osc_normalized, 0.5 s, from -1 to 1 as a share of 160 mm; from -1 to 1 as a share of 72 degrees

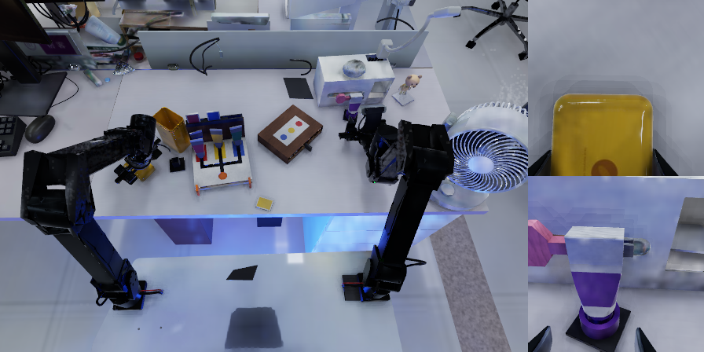R 509 -349 50, 97 9 -22, 9 -100 -1, 51. L 363 338 23, 27 37 -89, 81 -59 0, 58. Camera -121 -16 832, 48 -2 -88, -3 -100 1

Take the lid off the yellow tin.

[0.000, 0.000, 0.000, 0.000, 0.000, 0.000, -0.18, -0.002, -0.001, -0.033, 0.000, 0.000, 0.000, -0.08]
